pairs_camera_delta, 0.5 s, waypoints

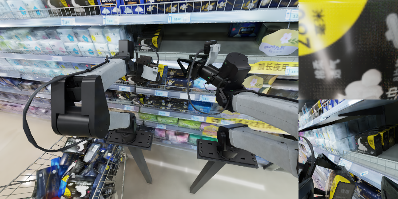R 151 -164 532, -64 -61 48, 76 -37 53, 74. L 4 -142 670, 56 -8 82, -21 95 23, 90. Camera 404, -10 -67 -73

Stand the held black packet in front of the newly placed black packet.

R: position x=+3 y=+6 z=+4 rotation rx=-1.5 ry=-0.2 rz=+1.2 grip=+1 | L: position x=+54 y=-65 z=-50 rotation rx=+27.3 ry=+13.1 rz=+5.6 grip=-41
